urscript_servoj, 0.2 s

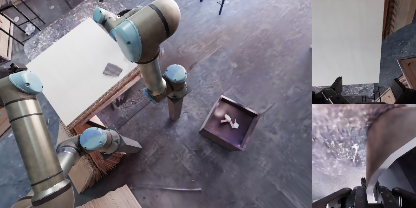R joints 89 -87 123 -131 -125 95, 452 -313 144, 5 -58 -81, 99 -8 12, 15. L joints 72 -128 111 -103 -82 -15, 369 341 425, 50 0 -87, 1 100 1, 88. Camera -314 10 990, 30 -11 -95, -62 -78 -10
servoj([1.5447, -1.5142, 2.1491, -2.2855, -2.1891, 1.6535]) # right
rq_move(212) # right
servoj([1.2610, -2.2289, 1.9454, -1.7970, -1.4287, -0.2536]) # left
rq_move(0) # left

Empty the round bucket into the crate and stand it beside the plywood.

servoj([1.5443, -1.5187, 2.1532, -2.2944, -2.1882, 1.6530]) # right
rq_move(140) # right
